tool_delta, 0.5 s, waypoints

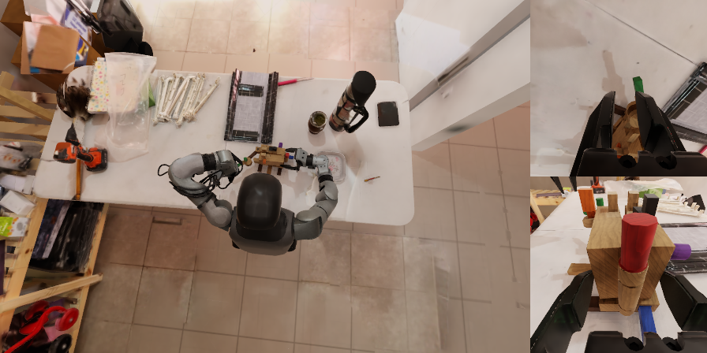R 78 968 299, -94 26 20, 20 -1 98, 66. L -147 922 225, -6 99 13, -33 -14 93, 21. Camera 1044, -1 98 21, 100 1 0

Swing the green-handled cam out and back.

R500500500500499500491 L498523503510485471501
